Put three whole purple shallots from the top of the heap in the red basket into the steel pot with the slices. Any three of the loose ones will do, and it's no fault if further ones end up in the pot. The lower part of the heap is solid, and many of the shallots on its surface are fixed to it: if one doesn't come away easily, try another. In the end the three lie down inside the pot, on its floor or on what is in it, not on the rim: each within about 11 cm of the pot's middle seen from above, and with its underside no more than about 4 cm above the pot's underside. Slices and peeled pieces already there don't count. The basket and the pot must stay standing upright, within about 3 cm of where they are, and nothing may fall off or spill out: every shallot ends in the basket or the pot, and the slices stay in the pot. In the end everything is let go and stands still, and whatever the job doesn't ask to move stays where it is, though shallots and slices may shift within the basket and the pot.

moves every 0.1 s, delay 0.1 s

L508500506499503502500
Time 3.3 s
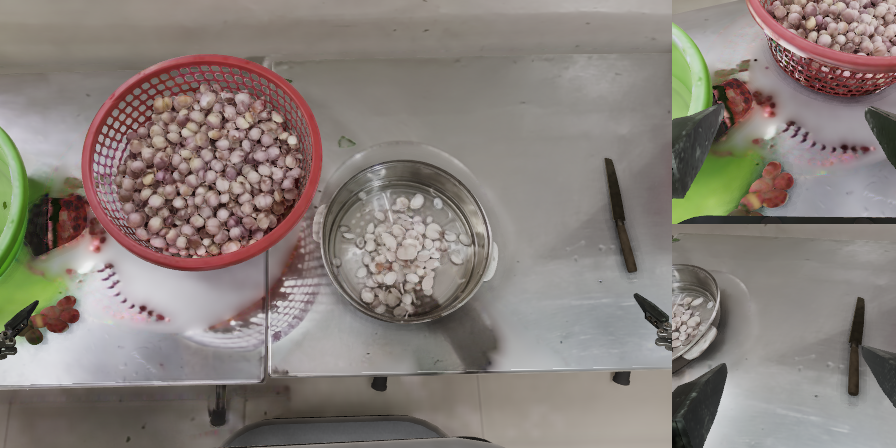C571 R615709301467558574592503539089e597670165 L393708299533557575592498460088e421685174

L516500512499505503500
L527498521499510506460e470486503
L532499525498514508460e458480507
L539502525496519511460
L540502527495521512468
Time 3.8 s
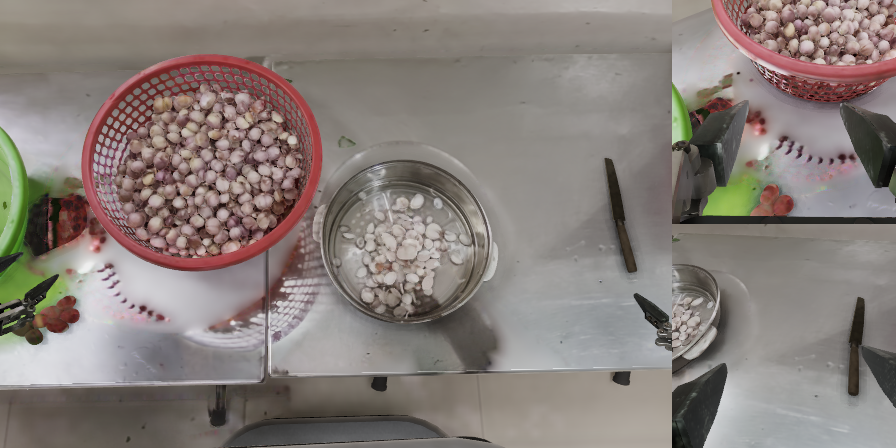C571 R615709301467558574592503539089e597670165 L403708308539563567584505446054e408680178

L539499528496522513480
L537499526496522513489e443467548
L535501524495522513500e445460554
L532502523495522513500
L531502523496522513500
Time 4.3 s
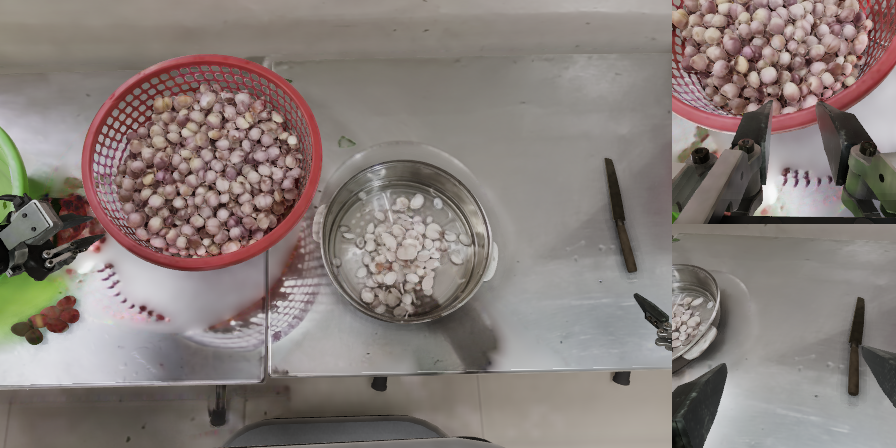C571 R615709301467558574592503539089e597670165 L421708321544578544555516418029e382666201

L530501523496522513500
L529501524496522514500e488475575
L529501525496522513500e502488577
L529503526496522513500
L531505527496522513500
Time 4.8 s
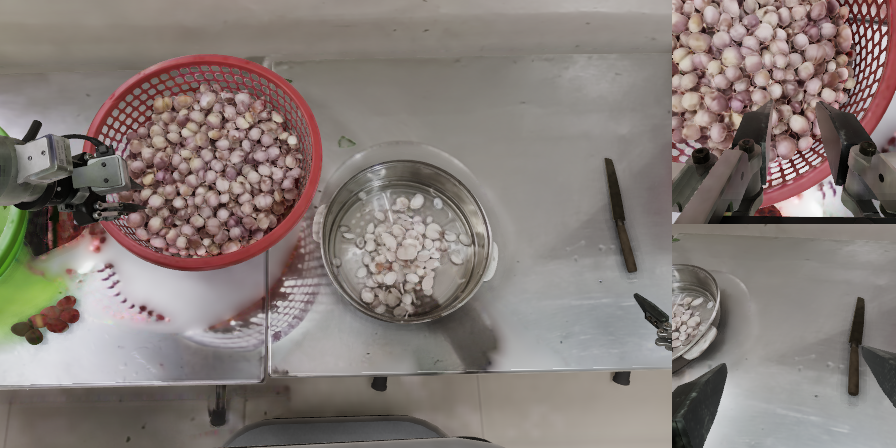C571 R615709301467558574592503539089e597670165 L435710333537591520515516402029e374655236

L532511527496522513500
L530517527496522513500e524479568
L525528524496521513500
L521535522496520513500
L516539515496516511500e529490540
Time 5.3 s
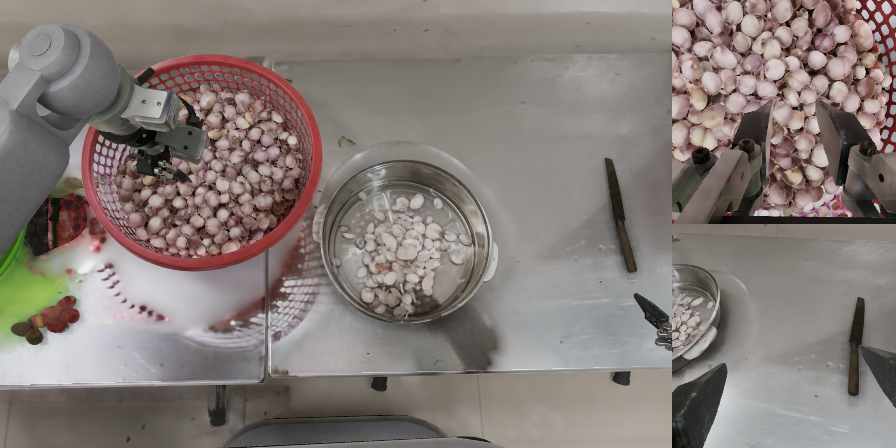C571 R615709301467558574592503539089e597670165 L450719346520598502473507404029e386653268

L510536512497512509500
L504529509498506506500
L505524506499502502500
L501513504e502493506
L499506500e499491504
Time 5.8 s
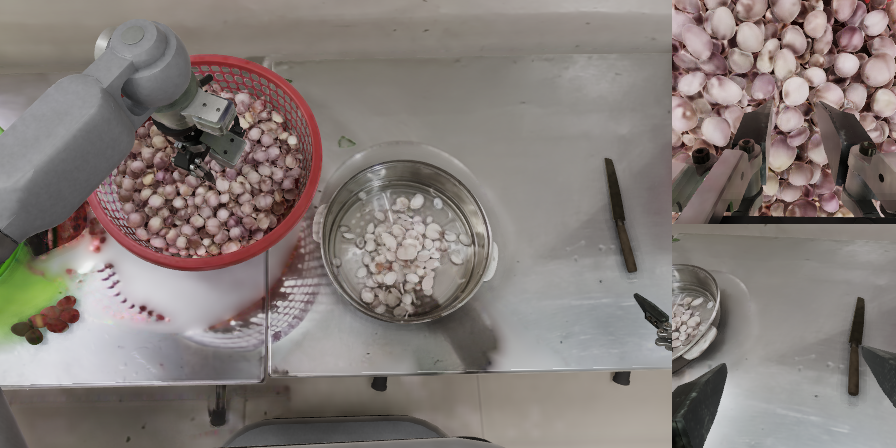C571 R615709301467558574592503539089e597670165 L456734350510599495458500409029e396652281

L497499502
L498499502
hold
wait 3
L499503500
L499507499
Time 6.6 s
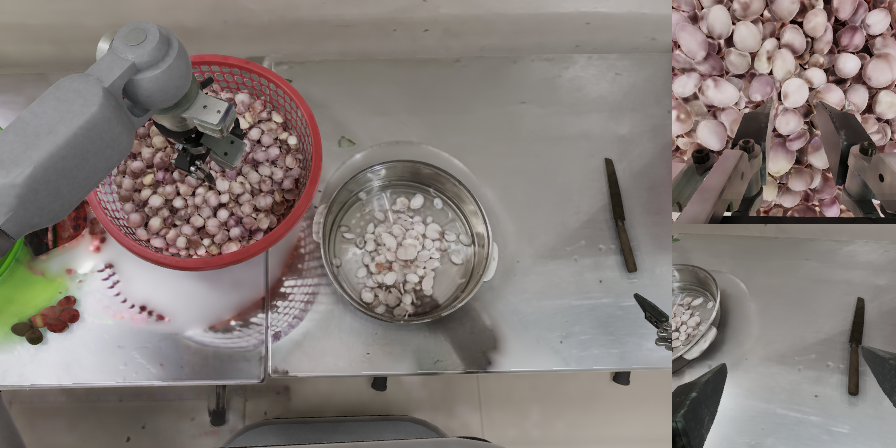C571 R615709301467558574592503539089e597670165 L455734351510599495458500409029e396650281

L499509498
L499510497e498487505
L500510498e498484506
L496508500
L499508498
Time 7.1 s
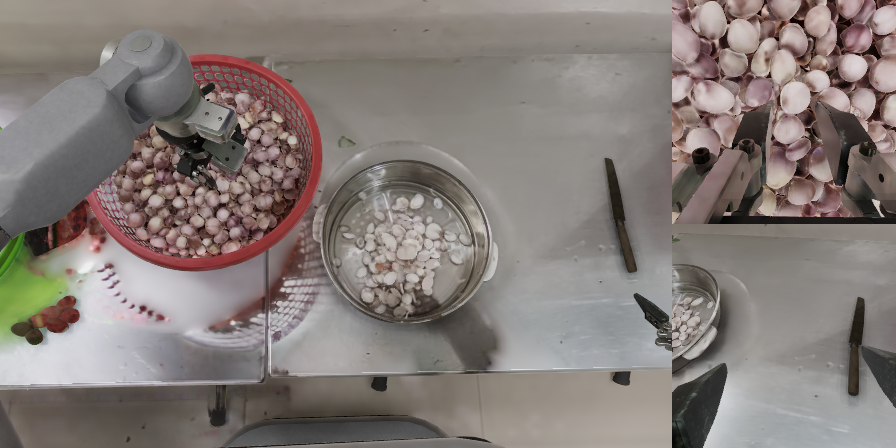C571 R615709301467558574592503539089e597670165 L455738350510599495458500409029e395647282

L501508498
L502510497e501492505
L502510498e502490506
L499507499
L500505500
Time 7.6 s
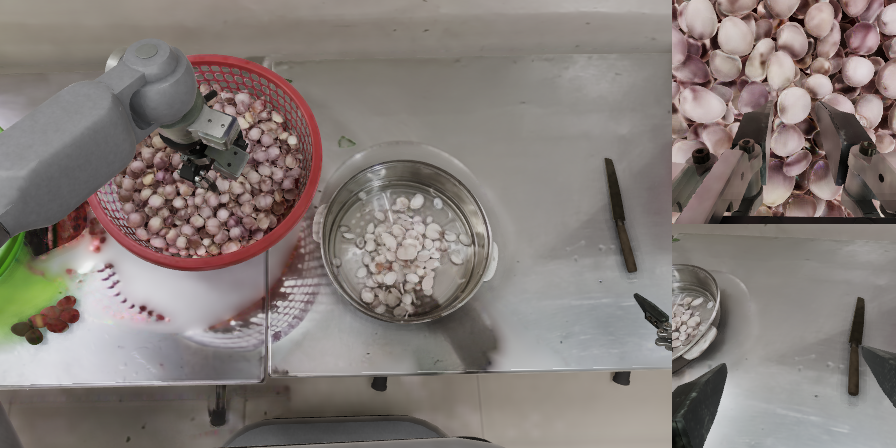C571 R615709301467558574592503539089e597670165 L455742350510599495459500409028e395645284

L501504498
L501504498
L501503497499501500483e501493503
L501503497499501500483e501493503
L500501499500501501488
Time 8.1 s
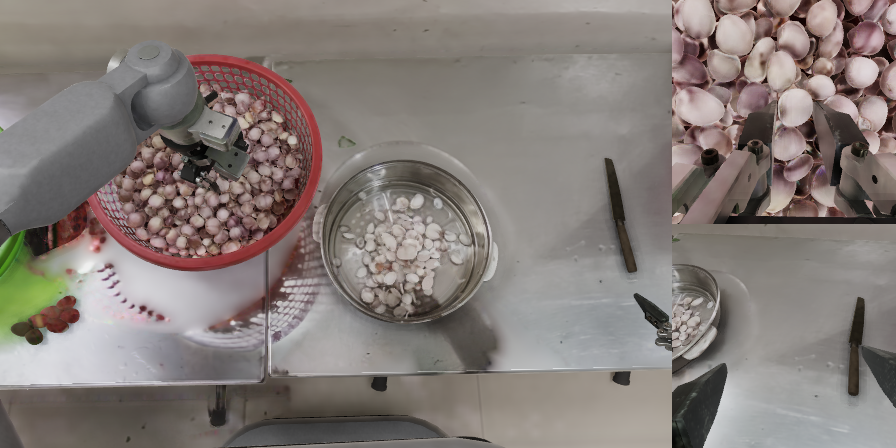C571 R615709301467558574592503539089e597670165 L455743350510599495459500409022e396644284

L501501499500501500492
L501501499500500500492
L501501499500500500492
L501497499
L501493499
